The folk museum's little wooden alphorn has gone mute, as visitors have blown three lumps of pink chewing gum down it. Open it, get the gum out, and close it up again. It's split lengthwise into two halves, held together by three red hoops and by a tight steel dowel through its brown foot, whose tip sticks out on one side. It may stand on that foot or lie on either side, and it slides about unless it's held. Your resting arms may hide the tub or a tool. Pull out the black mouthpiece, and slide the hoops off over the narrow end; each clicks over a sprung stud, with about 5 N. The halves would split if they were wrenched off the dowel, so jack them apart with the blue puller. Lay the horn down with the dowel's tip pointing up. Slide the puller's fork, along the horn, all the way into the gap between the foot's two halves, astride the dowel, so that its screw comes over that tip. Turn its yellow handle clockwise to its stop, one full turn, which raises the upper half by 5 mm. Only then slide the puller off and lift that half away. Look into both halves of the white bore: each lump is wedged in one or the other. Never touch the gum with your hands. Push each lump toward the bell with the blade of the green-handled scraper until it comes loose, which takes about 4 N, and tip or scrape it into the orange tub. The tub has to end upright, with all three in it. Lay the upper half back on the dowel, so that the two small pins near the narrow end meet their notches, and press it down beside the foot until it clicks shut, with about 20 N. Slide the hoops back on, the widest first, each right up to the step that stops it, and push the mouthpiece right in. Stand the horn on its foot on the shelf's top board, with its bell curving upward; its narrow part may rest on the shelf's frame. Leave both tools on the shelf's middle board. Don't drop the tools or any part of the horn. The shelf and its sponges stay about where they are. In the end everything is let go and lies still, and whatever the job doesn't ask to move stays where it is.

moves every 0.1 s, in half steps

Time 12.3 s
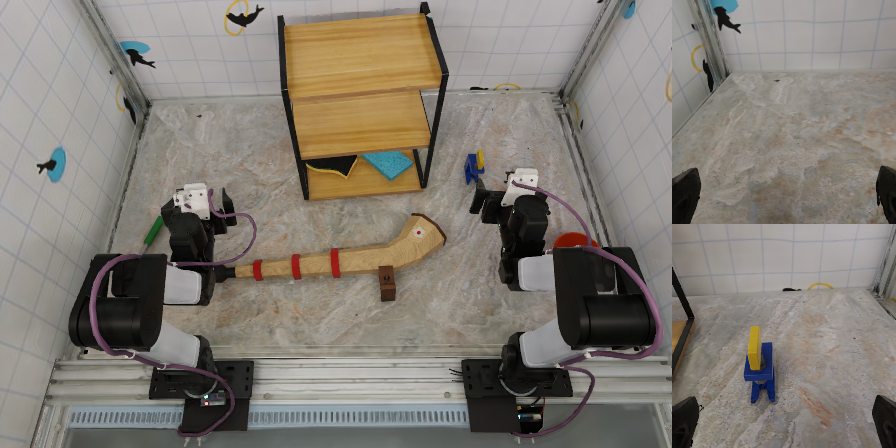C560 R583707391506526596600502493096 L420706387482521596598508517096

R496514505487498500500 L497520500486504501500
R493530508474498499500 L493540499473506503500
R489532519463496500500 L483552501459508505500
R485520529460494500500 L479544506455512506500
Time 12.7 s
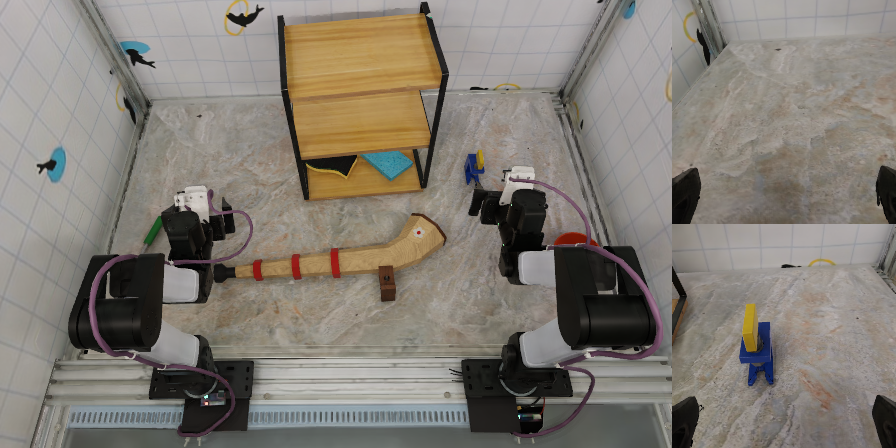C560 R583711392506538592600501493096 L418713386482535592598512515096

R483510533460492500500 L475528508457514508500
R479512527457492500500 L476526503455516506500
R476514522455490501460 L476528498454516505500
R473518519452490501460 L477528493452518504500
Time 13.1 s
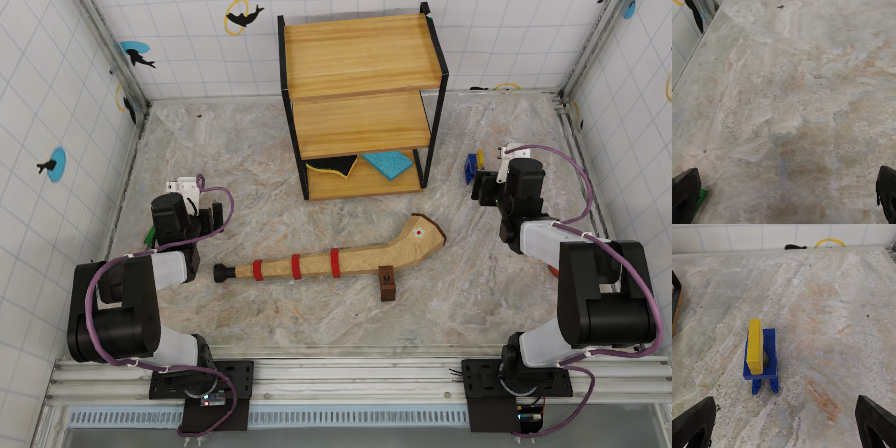C560 R581709399505552585600500494067 L411717387483553583598517509096

R473514519452488501468 L475522489452518504500
R473508519455488501489 L473522485452518504500
R473498522465488501494 L471522478448518503460
R475490523473490501500 L471528472443520502460
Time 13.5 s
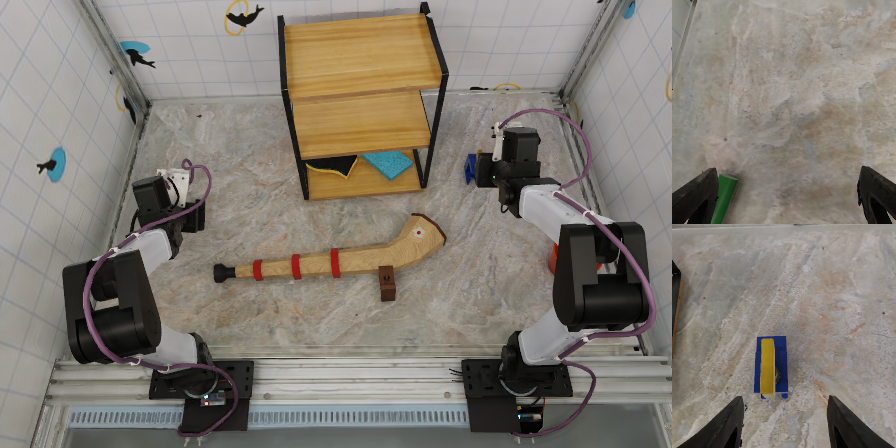C560 R579707405503566575600500497046 L405718387485569571598521501067

R480498511480490502500 L471532467442520500474
R483504501486492501500 L470532461440520499493
R485506495490492502500 L471528457440520496500
R487502500494494500500 L470522456440520496500
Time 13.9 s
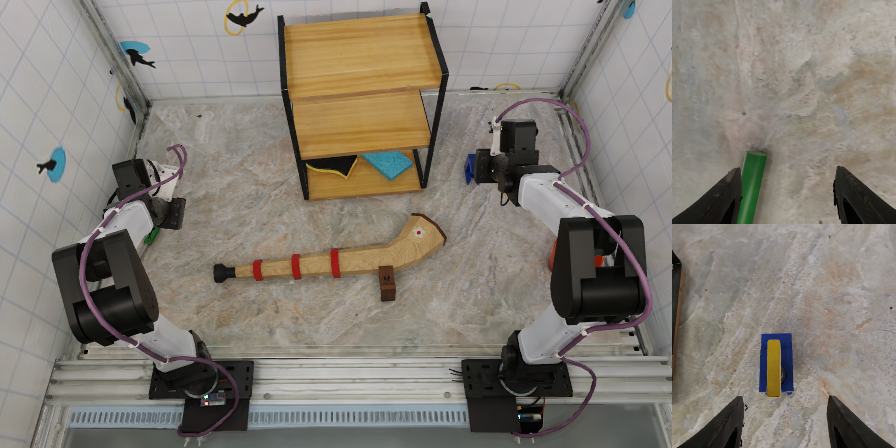C560 R578708405502570571600500498046 L397720385486584552597522490051

R487498502497494500500 L469520453440520493500
R488496505497494500500 L469518450440520493500
R489494507 L482518453453516494500
R493494505 L484514454459514496500
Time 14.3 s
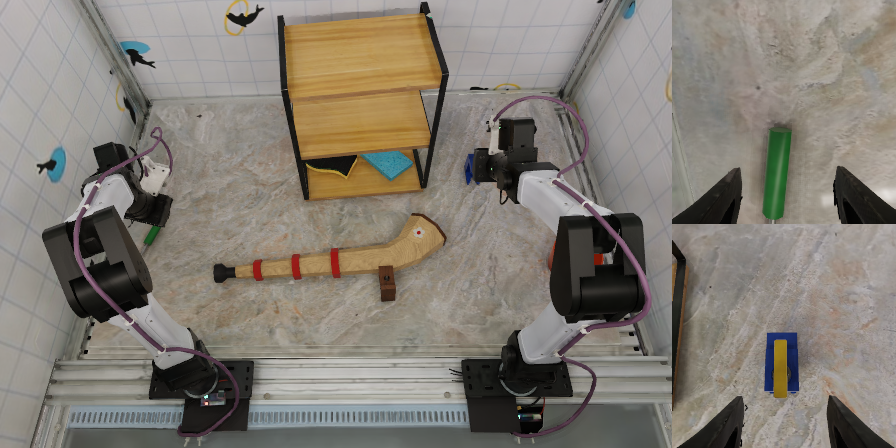C560 R577707406500571570600500500046 L391722382491594534596517479051

R496498502 L482510456463510497500
L473506467466508497500
L474504469470506498500
L479504472474506499500
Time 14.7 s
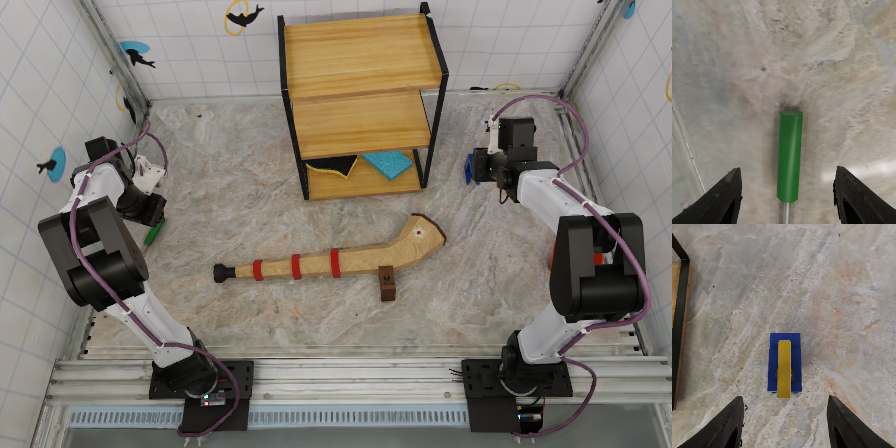C560 R576707406500571570600500501046 L387722381492597524596514475051

L485504474477506499500
L484504481479504500500
L482504484480502499500
L482504484482502500500
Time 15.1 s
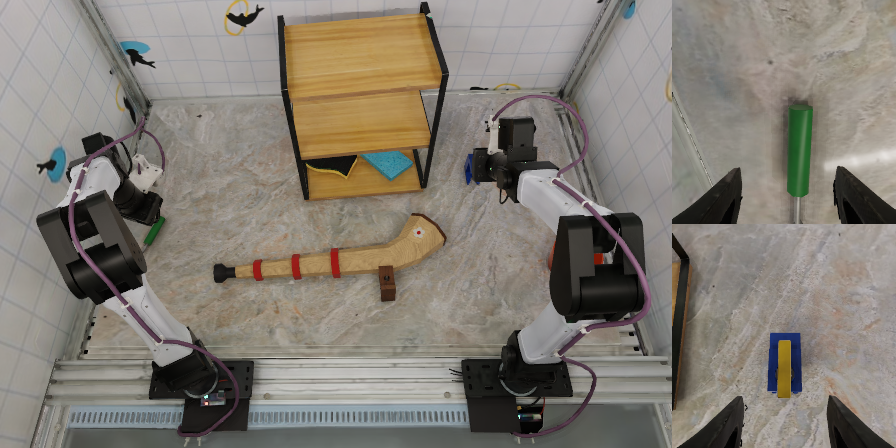C560 R576707406500571570600500501046 L385722381492598519595513472051

L487504481483502498500
L493502478486502498500
L496502480489502498500
L496502480489500498500
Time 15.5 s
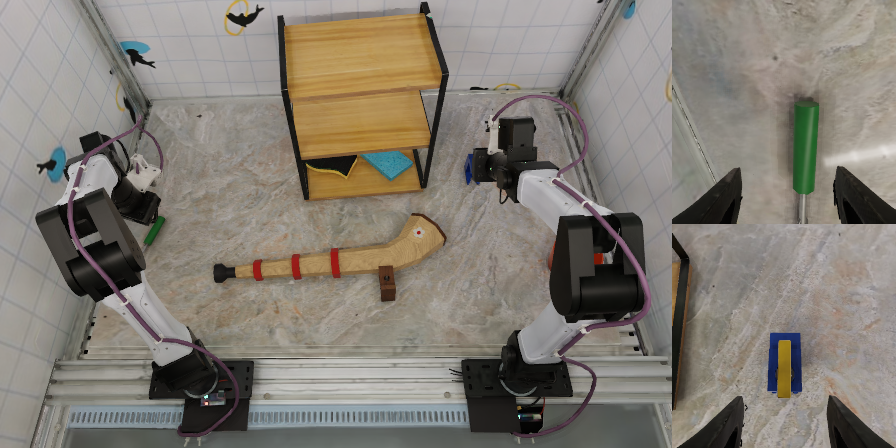C560 R576707406500571570600500501046 L384722381492598517595513472051

L497502482489500498500
L497502482489500498500
L497502485491500498500
L500504487493500499500
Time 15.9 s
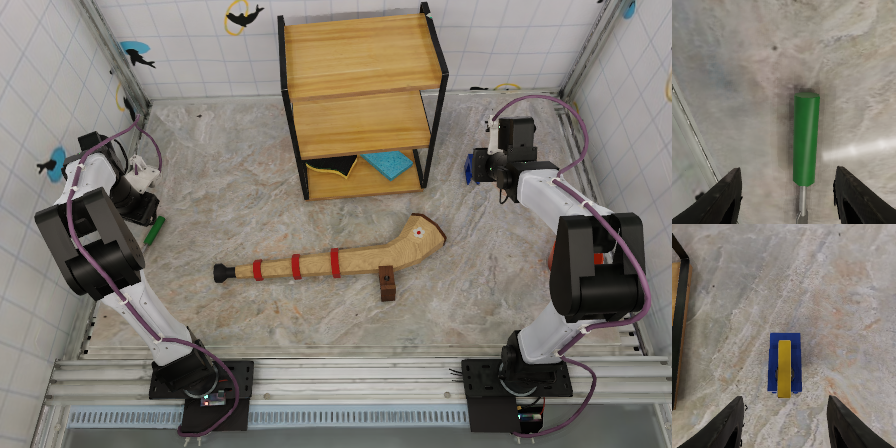C560 R576707406500571570600500501046 L384722379493599514595511472051

L501504493
hold
hold
hold
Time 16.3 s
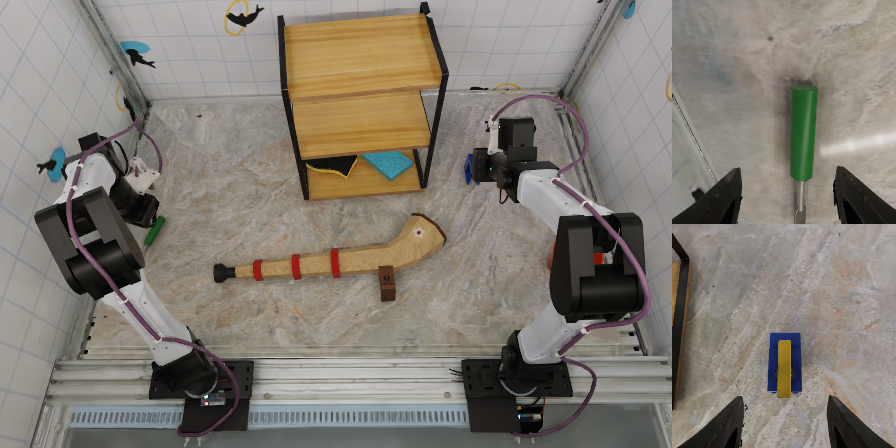C560 R576707406500571570600500501046 L384722378493599512595510471051

hold
R499512510 L504516495497500497500
R499524520496500499500 L505534488491500495500
R498538533493500499500 L507560485484500491500
R499540544493500499500 L507578482479500487500
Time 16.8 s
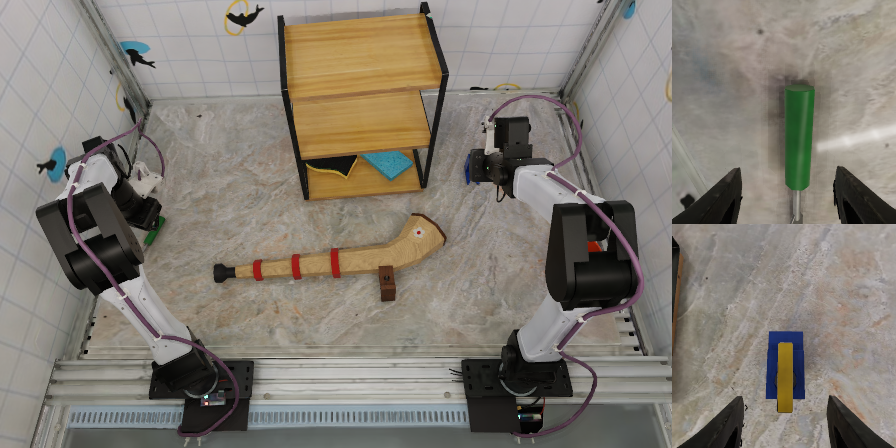C560 R576713409500575567600500501046 L384728377495600507595506471051

R500532537494500500500 L506570487482500490500
R501524530 L504554493487500491500
R501508517 L500524500
R501500511 L497506503
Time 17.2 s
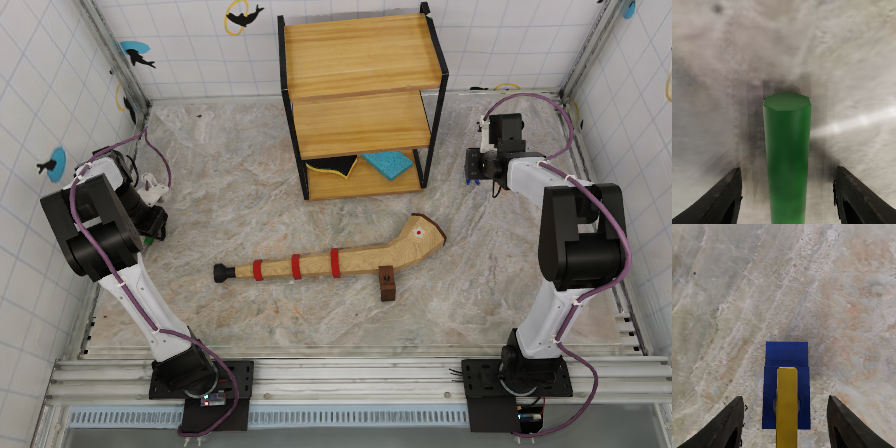C560 R576718412500577564600500501046 L385736376499600499595500470051

R501494508 L500506500
R501492508 L501506498
R501492508 L501506498
R501492508 L501506498
R501494508503500500476 L500506497500500500479
R502496507503500500476 L500506497500500500479
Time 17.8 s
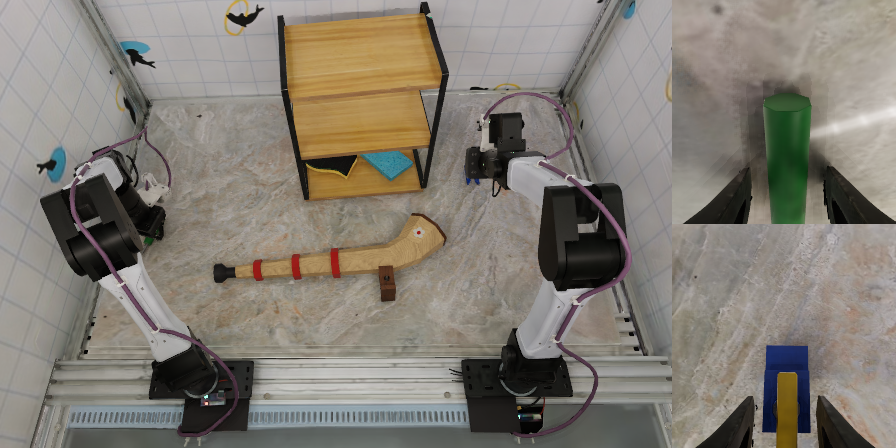C560 R576717413500576565600500501028 L385736376500600499595500470035

R502498504502500501488 L498506499500500500490
L500506500
L498506499
L498506499
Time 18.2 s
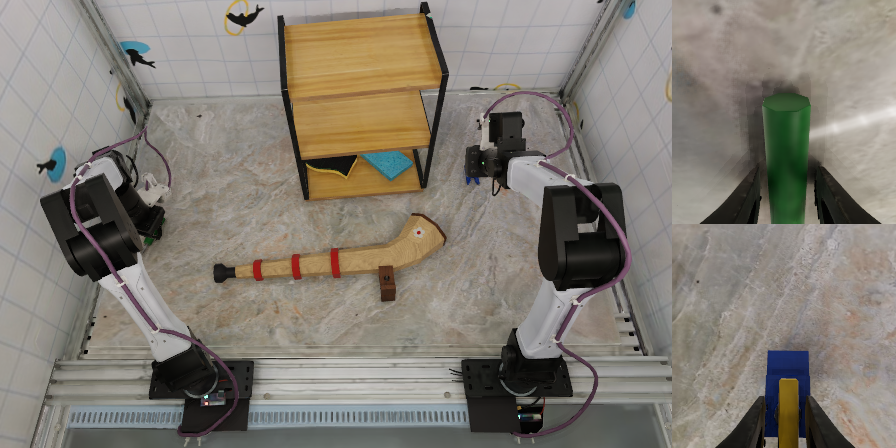C560 R576717413499576565600500501022 L385736376500600499595500470030

R498502499498500499478 L498506499500498500478
R498502499498500499478 L500506500500498500478
R501502498500500500490 L500504497500498500489
R503502500500500500490 L501504498500498500491
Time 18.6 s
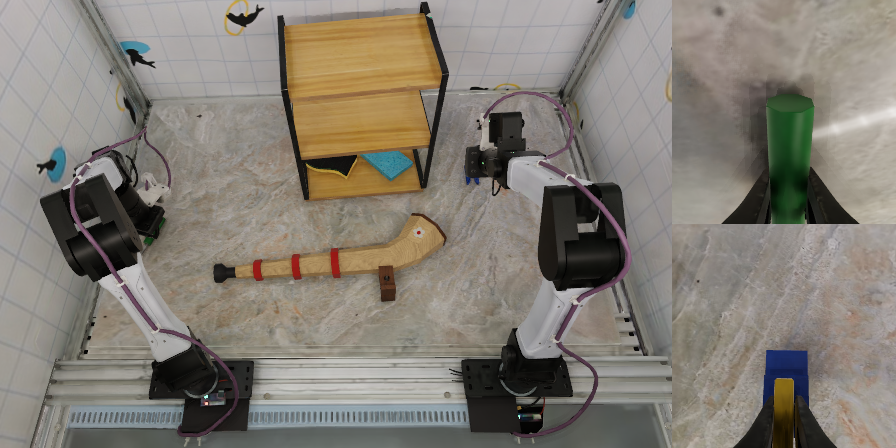C560 R576717413499576565600500501011 L385736376500600499595500470018

R501500498500500500490 L501504498500498500491
L501504498500498500491
L500504497
L501504498
R499488492496500499490 L505488494497494500490
R499474486493498499490 L509474489494490498490
R487456466490488499490 L514462499496476499490
R476438448489478498490 L520450507496460499490
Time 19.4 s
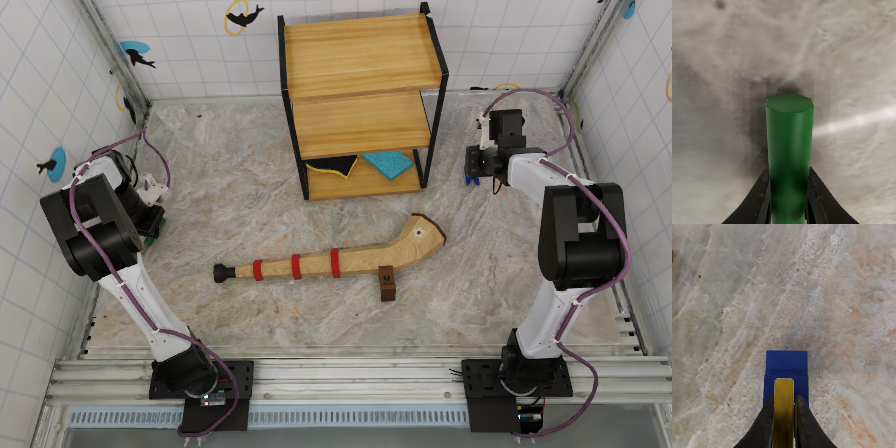C560 R576716413499578563600500502011 L385735375500600498596499472018

R476440448491480498490 L518452510497464500490
R466426442497474497490 L522456511500462500490
R457424437500468497490 L532462512498462499490
R454430431500464497490 L534462513498462499490
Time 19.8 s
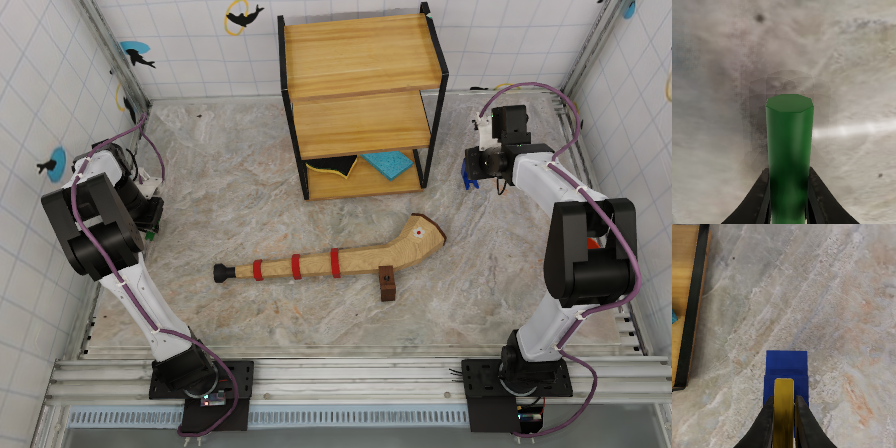C560 R571708405492580560599498516011 L386732378500600498600500492018

R449436422498462499490 L533460520500460500490
R448448410494460498490 L533464520500458500490
R448462408491462498490 L533468517498458499490
R443466406490460499490 L535470517498456499490
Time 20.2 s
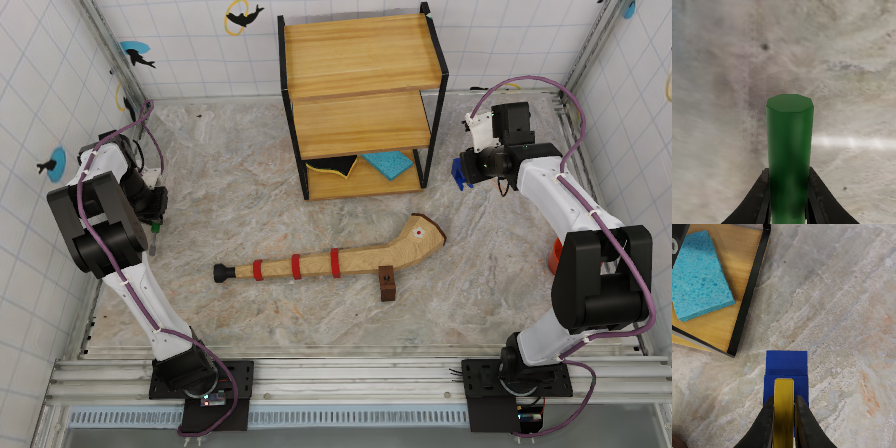C560 R564699398482579559594497533011 L389729381500600500600500509018

R438468410493458499490 L537474518497454497490
R444472421493464499490 L535476514497458497490
R437468433496462499490 L535478514497458497490
R430464440497462500490 L535478514497456497490
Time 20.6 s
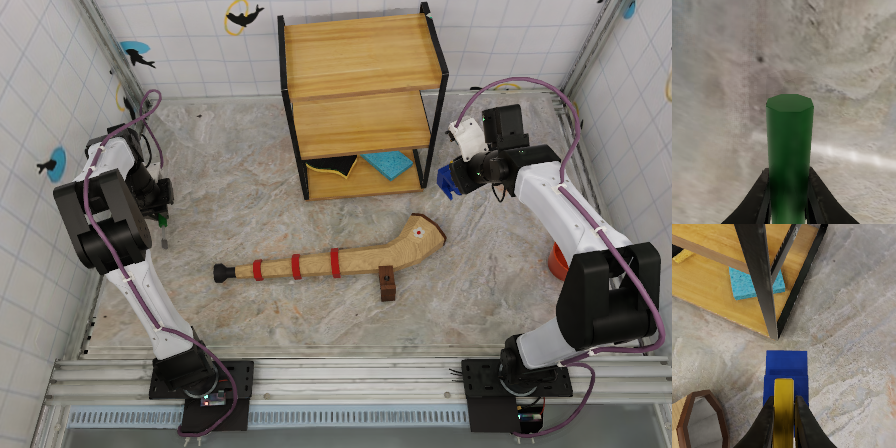C560 R554696390473580553587497550011 L392728384500600499596500527018

R435462450499466502490 L532478515498460499490
R428450462505464504490 L535478517498458499490
R423448470507462504490 L535480517498456499490
R426452473507464504490 L534480516498458499490
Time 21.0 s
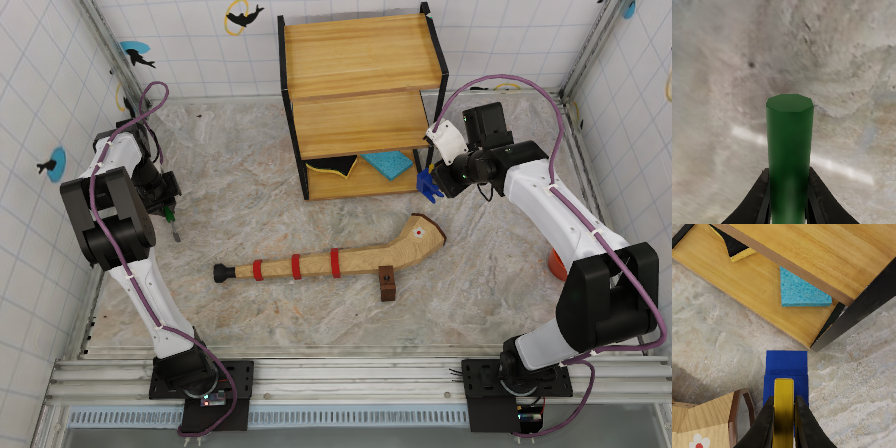C560 R543692386463579549576496565011 L395728387500600500590500544018

R420466474505464504490 L535480517497458497490
R417484474500462503490 L537478516497456497490
R423494473496466502490 L534478516498458499490
R420504471494464500490 L536480513498458499490
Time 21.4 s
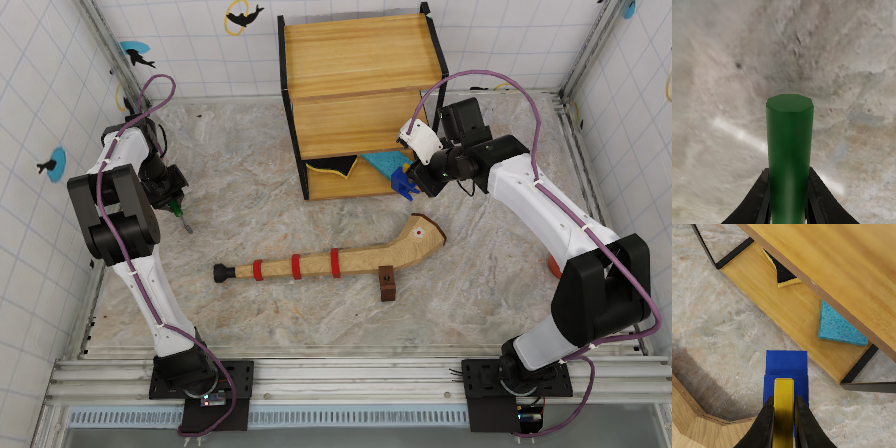C560 R530689385454578543563494577011 L399728390500600500580500560018

R418506469496462502490 L538480514497456497490
R423506470496464502490 L535480514497458497490
R420510468497464503490 L537480516500458497490
R420512468499462502490 L536480513498458496490
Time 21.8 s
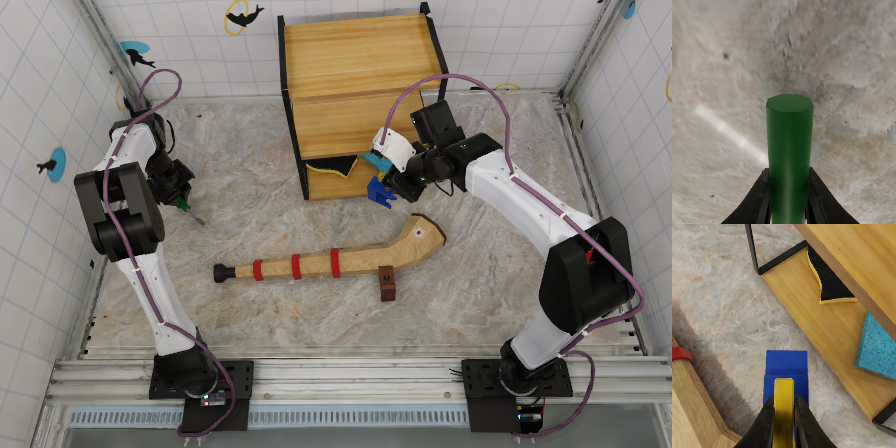C560 R518693382448579533549495587011 L402728393500600500568500574018

R420510471500464503490 L536480513498460496490
R416510472499462504490 L537480516500458497490
R416510472500462506490 L539480513497458497490
R419510475500462506490 L539480513497458497490
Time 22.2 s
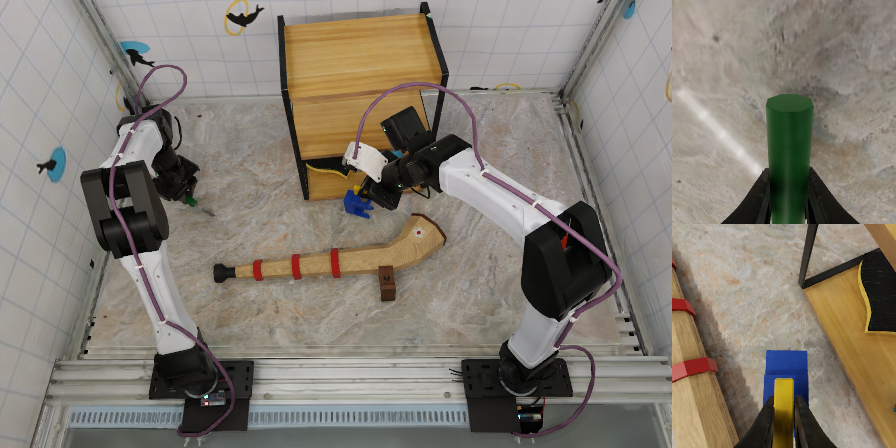C560 R505697378444580522532497595011 L404727396500600500553500585018

R416514472500462506490 L539480515497458497490
R414514474501460508490 L541482511498456496490
R419514475501462508490 L538482508498458496490
R418520479501462508490 L539482510498458496490
